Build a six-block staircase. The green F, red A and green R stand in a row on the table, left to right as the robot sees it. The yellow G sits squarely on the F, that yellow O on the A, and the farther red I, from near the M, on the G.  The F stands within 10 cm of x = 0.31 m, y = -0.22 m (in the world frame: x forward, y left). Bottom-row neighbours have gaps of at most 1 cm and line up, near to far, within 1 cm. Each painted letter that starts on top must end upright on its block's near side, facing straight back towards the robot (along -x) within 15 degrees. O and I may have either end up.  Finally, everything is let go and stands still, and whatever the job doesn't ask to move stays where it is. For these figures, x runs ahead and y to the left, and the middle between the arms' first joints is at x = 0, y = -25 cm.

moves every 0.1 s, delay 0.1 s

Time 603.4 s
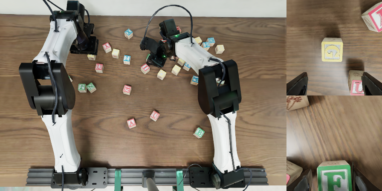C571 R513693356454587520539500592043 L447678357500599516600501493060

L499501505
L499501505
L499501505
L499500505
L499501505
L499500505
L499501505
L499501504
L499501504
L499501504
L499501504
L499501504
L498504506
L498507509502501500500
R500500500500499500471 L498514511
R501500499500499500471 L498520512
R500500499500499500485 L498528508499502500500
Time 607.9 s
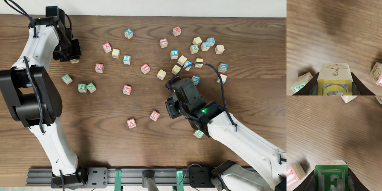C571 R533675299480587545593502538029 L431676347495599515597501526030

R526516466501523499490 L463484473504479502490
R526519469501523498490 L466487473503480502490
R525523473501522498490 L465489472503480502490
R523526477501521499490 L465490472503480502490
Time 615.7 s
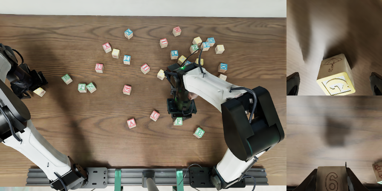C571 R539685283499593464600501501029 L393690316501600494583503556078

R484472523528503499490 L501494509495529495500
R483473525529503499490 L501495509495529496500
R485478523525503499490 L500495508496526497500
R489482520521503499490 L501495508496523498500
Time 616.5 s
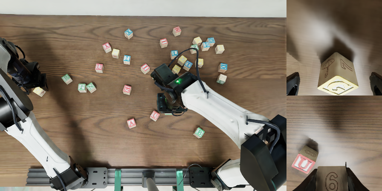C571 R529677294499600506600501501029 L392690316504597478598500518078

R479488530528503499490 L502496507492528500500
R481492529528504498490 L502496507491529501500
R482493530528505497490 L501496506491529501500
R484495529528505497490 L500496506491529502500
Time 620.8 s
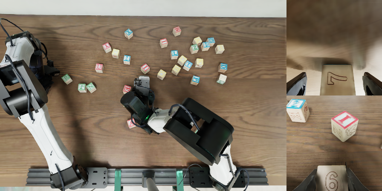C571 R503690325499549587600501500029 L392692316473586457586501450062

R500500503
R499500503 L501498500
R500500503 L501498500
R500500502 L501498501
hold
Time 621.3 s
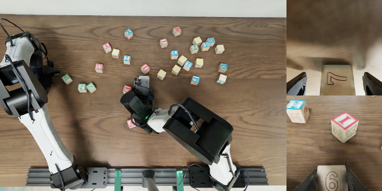C571 R503690325499549587600501500029 L392693316473586457586501449062

L501498501
R500500501500500500526 L500499501500500499479
R500500501500500500526 L501498501500500499479
R499499501500500500517 L500498502501500500490
R497494501 L500499502
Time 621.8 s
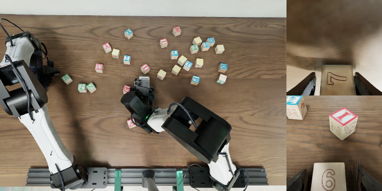C571 R504692325500550587600500500054 L392693316473586457586501449042

R497493501 L500499501
R497492502 L501498501
R497492502 L501498501500500499472
R497492502 L501498501500500499472
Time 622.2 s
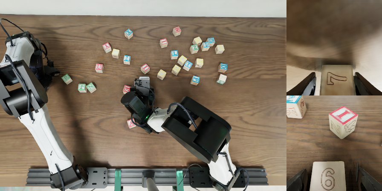C571 R504692325500550586600500500054 L392693316473586457586501449030

R497492502 L500499502501500500484
R497492502 L500499502501500500484
R497492502 L501498502501499500484
R498486496 L501498501
R498479490503500502500 L500498502
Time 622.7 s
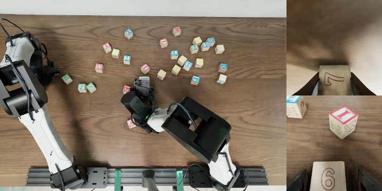C571 R504693325500551586600499500054 L392693316473586457586501449030

R498471485505500502500 L500485506504499500490
R500465480507501503500 L499471510507499501490
R501464474506497503506 L507463506509497499490
R504466471506494502506 L515457503511495497490
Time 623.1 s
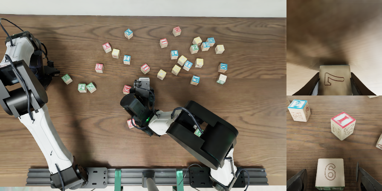C571 R504687322499549587600499502055 L392692316474586457586501449030

R513470473505491502500 L525452503516494495490
R519475474504488501500 L534455501519493492490
R518483478502488499500 L532465503518493492490
R517488477500484499500 L536471503518493491490
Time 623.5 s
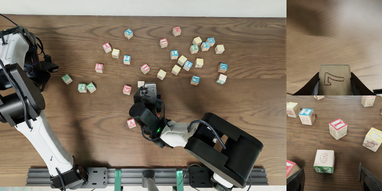C571 R508680313491545589600502510059 L398680315478592466588503452030

R519489476500481499500 L541477501519492490490
R519490476500481499500 L540479499517493490490
R517490476500480499500 L544480500518492490490
R518490475500479499500 L546485501519492490490
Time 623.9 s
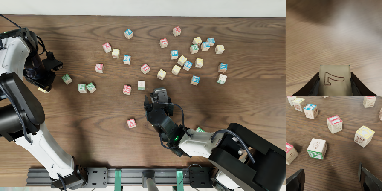C571 R516677307478545586597501525059 L409675314486597480590504457030

R517490477500480499500 L545488499517492490490
R515490478501480499505 L546489499518492489490
R515493478500480499505 L547490499519491489490
R515496478499481498500 L547490498517491489490
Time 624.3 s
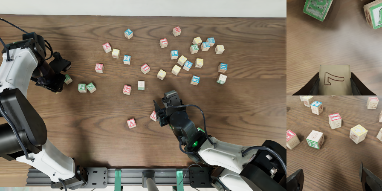C571 R524674302465546582592500539063 L422674313494600497592505462030

R513495481500482499500 L548489498517491489490
R511493483501483501500 L548491498518491489490
R511494484501483501500 L547491496517491489490
R510490488501483501500 L547491495516491489490
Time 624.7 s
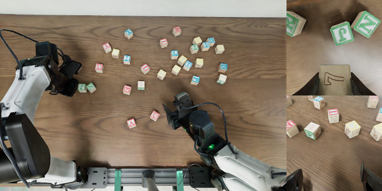C571 R532672299457548577587500549064 L436674312500599516594505467030

R508485492503483501500 L547491495517490490490
R504482494505484502500 L543492495515490490490
R504480497506484502500 L543492494515490490490
R507480499505484501500 L543492495515489491490
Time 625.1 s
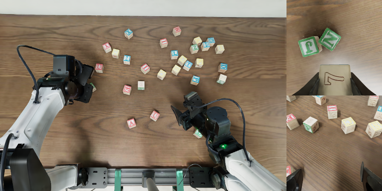C571 R539671298451549572583500556064 L450674310505594534596505473030

R507479500506485501500 L540493494514489492490
R508478502507484502500 L537493494515488492490
R510481503506484502500 L536494495515487493490
R510483503505484501500 L533494494514488493490
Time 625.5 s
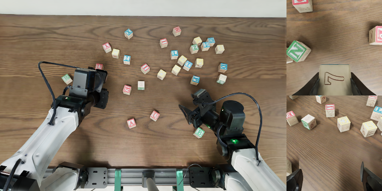C571 R547669299446550568579501562064 L466673308510586550597502477030

R511483504505484501505 L531496495513487494490
R514480507507485501505 L531498495514486495490
R514480508508486501500 L528498496513486496490
R513480508509487501500 L526498496513485496490
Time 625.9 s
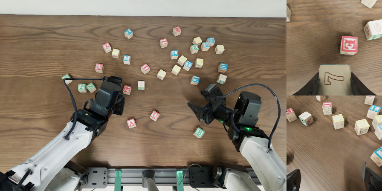C571 R555667301441552562574504567068 L481673306512577563598500481030

R513481509508488500500 L526499497514485497490
R511482509508489500500 L523499498514486497490
R508484508509491500500 L521497502514486497490
R504487506509493500500 L519494505514486497490
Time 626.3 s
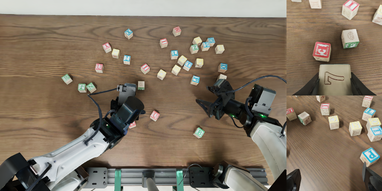C571 R561664304437551558569504572068 L493673304511566574599499487030

R502490504507494501500 L519492506513488497490
R501491503505495501500 L518486508512489496490
R499491502504496501500 L516486512512490495490
R497491501504497501500 L513490514510492496490
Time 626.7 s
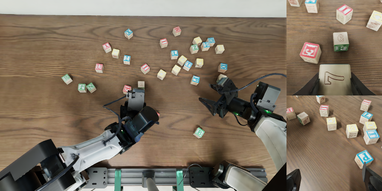C571 R563664305435550557566501575068 L501675303505557582600499494030

R497492501504497502500 L509495512508493498490
R497492500503497502500 L508496510507494498490
R497492500503498502500 L508492509506496497490
R497492501503498502500 L506493509504497498490
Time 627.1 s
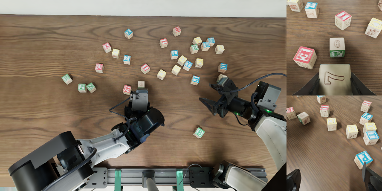C571 R563664305435550557566500575068 L502677305501553585600500498030

R497492501503498502500 L505494510503497499490
R497492501503498502500 L504496511502498499490
R497492501503498502500 L504496512503498499490
R497492501503498502500 L504494511503499499490
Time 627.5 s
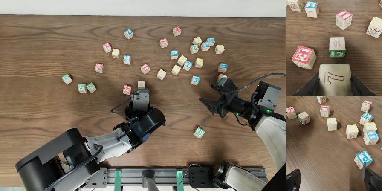C571 R563664305435550557566500575068 L502678306501553585600501499030

R497492501503498502500 L503493509
R497493501503498502500 L502491509
R498495501 L502491509502498498490
R499497501 L502491509502498498490
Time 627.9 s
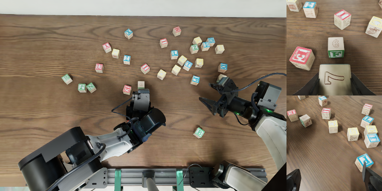C571 R562662305433548557565501576068 L503679306501552585600502498030

R500498501 L502491509502498498490
R500498501 L502491509502498498490
R500498501 L502491509502498498490
L502491509502498498490
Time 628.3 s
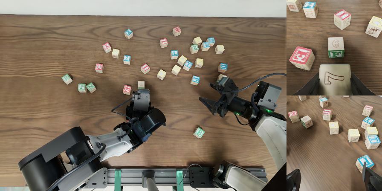C571 R562662305432547557564501576068 L503678306501552585600502498030

L502493506
R500498501 L501496503
L500498502
L499499501
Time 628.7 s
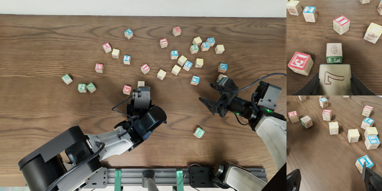C571 R562662305432547557564500577068 L504677308501551586600500499030

L499498501
L499499501
L499499501
L499498501
L499499501
L499498501
L499498501
L499499501
L499499501
L499499501
L499499501
L499499501
L499499506
L500499510
L501501519
L502502526
